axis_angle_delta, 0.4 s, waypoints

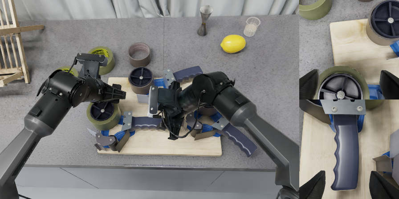R 272 -1 98, 5 50 -86, 100 -5 3, 51. L 339 163 134, 47 -8 -88, -17 -98 0, 74. Camera -3 -19 722, 47 7 -88, 3 -100 -7

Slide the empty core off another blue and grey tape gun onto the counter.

right position: 9.1 -7.7 3.6; rotation: -0.46 -0.84 0.28 19.3; gripper: 5.2
left position: 5.6 -9.3 -1.1; rotation: -0.07 -0.94 0.33 8.0; gripper: 9.7
